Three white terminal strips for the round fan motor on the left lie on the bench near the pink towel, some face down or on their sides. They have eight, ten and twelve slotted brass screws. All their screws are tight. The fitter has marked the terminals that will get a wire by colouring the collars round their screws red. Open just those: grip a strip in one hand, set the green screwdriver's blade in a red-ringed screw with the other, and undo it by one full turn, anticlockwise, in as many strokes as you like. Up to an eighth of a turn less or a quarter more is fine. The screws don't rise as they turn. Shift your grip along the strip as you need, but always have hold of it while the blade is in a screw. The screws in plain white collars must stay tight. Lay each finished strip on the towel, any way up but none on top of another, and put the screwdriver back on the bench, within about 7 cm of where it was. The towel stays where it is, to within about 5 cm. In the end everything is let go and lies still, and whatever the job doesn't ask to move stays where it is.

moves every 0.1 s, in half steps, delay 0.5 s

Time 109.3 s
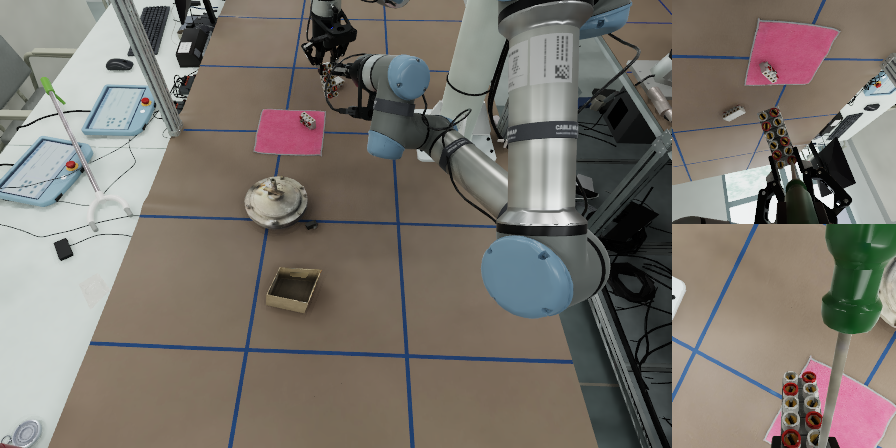C554 R492672510498600509410502457036 L504650477463548579409465479023

hold
hold
hold
hold
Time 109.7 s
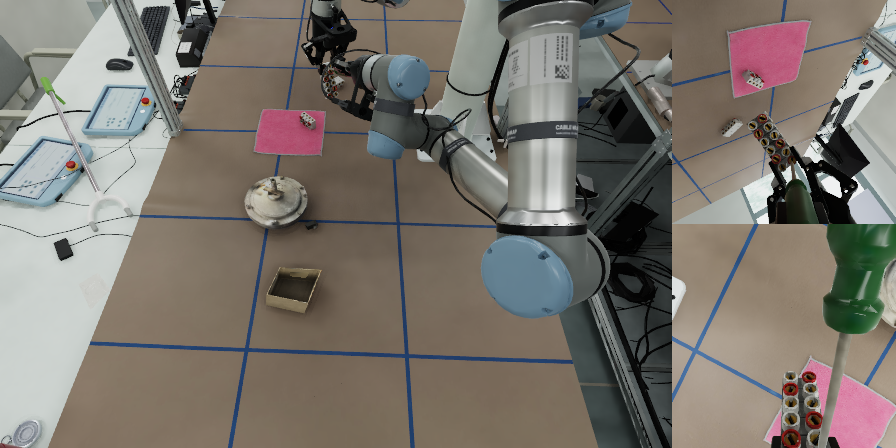C554 R492672510498600509410502457036 L504650477463548579414450490023

R501498498
hold
R503498497
R503498497
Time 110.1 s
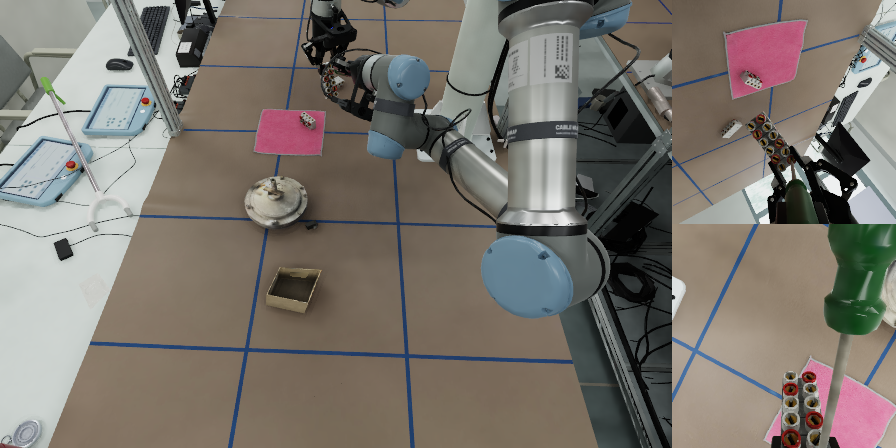C554 R492672510498600509410502457036 L504649477463548579415448492023

R504498495
R504498495
R505498493
R505498493
R507498494
R507498494
